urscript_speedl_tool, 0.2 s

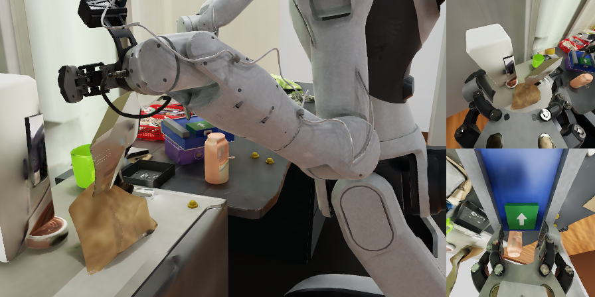R -67 412 1368, 0 100 0, 89 0 46, 76. L -221 188 843, -67 25 70, 72 1 69, 120. Camera 543, 0 35 94, 100 1 0

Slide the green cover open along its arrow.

speedl(in_tool([-0.002, -0.003, 0.021, 0.00, -0.01, 0.00]), a=5) # right
rq_move(94) # right
speedl(in_tool([0.000, 0.000, 0.000, 0.00, 0.00, 0.00]), a=5) # left
rq_move(0) # left
